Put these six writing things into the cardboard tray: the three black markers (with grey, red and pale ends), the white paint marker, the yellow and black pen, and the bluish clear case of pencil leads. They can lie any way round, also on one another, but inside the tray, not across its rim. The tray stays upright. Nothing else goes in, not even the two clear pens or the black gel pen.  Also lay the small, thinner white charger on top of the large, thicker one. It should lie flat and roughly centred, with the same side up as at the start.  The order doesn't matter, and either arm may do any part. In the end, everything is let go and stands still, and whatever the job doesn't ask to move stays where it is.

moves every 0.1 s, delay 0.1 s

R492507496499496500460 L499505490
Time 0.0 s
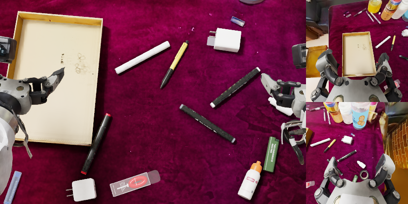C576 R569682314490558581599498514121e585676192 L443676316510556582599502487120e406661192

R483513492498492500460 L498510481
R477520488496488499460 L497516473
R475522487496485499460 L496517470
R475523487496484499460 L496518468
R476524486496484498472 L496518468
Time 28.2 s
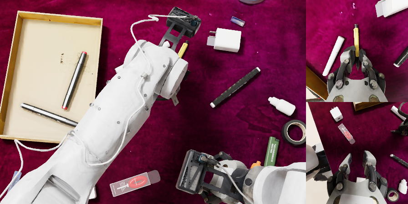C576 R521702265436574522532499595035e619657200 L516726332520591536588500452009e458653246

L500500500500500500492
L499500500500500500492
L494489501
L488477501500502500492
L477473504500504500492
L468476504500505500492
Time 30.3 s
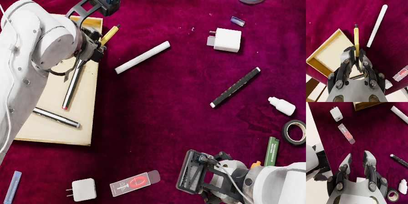C576 R521702265436574522532499595035e619657200 L468708337527592529574500433009e424650245

L464506504500504500492
L464510504500504500492
L471517503500504501492
L477520502500503501492
L485518501
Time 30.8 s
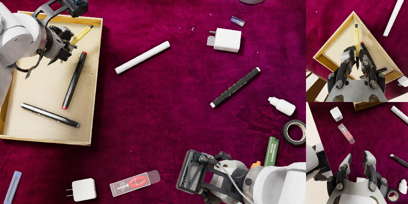C576 R521702265436574522532499595035e619657200 L453715339529592528568500427009e419648245

L490515501499502501492
L495513501
L499511500
L500510500
L500508500
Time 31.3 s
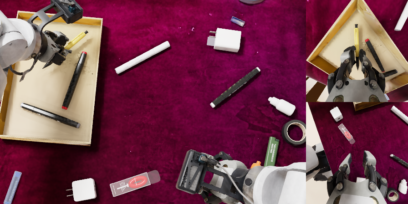C576 R521702265436574522532499595035e619657200 L449721339529592527568500426009e420647246

L500507500500502500492
L500507500
L500507500
L500505500e499495503
L500502501e498495503
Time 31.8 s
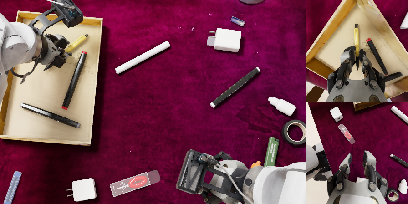C576 R521702265436574522532499595035e619657200 L450725339530592526567499425009e421647247

L497500501
hold
hold
hold
hold
L500499501500500500527
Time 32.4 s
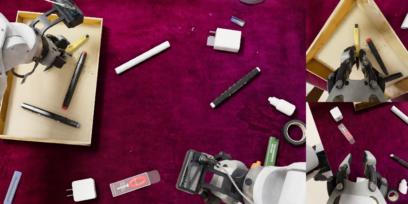C576 R521702265436574522532499595035e619657200 L449725339530592526566500425009e421646248

L500499501500500500527
L500500500500500500521
L501501499500500500505
hold
hold
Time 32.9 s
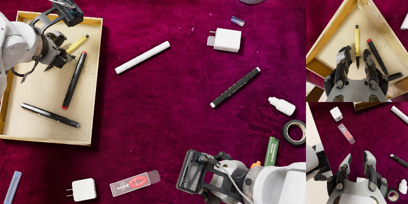C576 R521702265436574522532499595035e619657200 L449725339530592526566500425034e420646248

hold
L503489500500501500500
L506477500501502499500
L519470502503503498500
L529472501503503497500
L537480501503504496500
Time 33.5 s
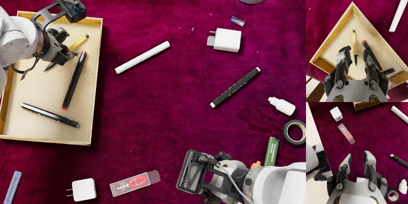C576 R521702265436574522532499595035e619657200 L456715339532591526564500423034e419646247

L537486501503504497500
L538493500502504497500
L538495499502505497500
L537497499502505497500
L537498500503504497500
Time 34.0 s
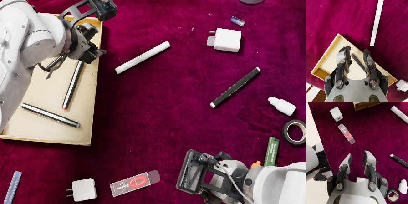C576 R521702265436574522532499595035e619657200 L473711338539588527558500419034e423648247

L538500500502504497500
L538501499502505497500
L534503500502504497500
L528503501502503498500
L523504501501503498500
